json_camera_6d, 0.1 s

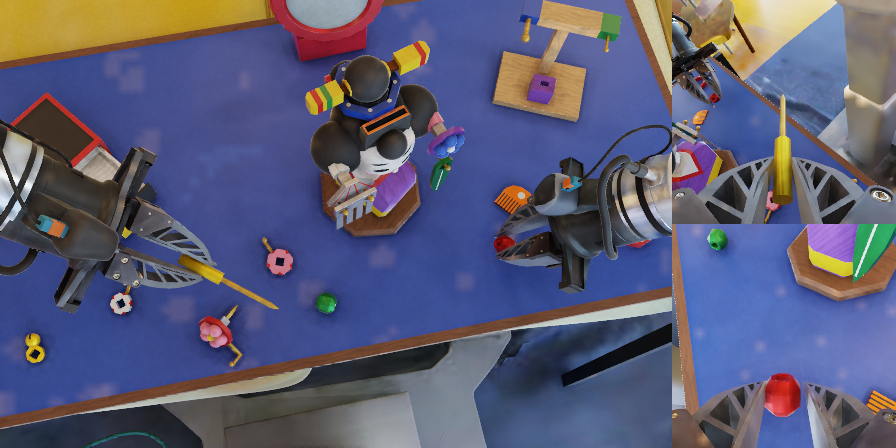R 200 24 818, -59 25 76, 14 -90 41, 22. L -129 38 648, 75 40 53, -48 88 2, 11. Camera 1036, 0 -34 -94
{"right": {"position": [0.200, 0.024, 0.818], "rotation": [-0.792, -0.349, -0.501, 0.138, -0.902, 0.409], "gripper": 0.022}, "left": {"position": [-0.129, 0.038, 0.648], "rotation": [0.456, 0.272, -0.847, -0.481, 0.876, 0.022], "gripper": 0.011}}

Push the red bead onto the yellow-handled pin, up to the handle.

{"right": {"position": [0.172, 0.030, 0.795], "rotation": [-0.789, -0.376, -0.486, 0.130, -0.875, 0.466], "gripper": 0.000}, "left": {"position": [-0.109, 0.029, 0.645], "rotation": [0.473, 0.342, -0.812, -0.535, 0.844, 0.045], "gripper": 0.000}}
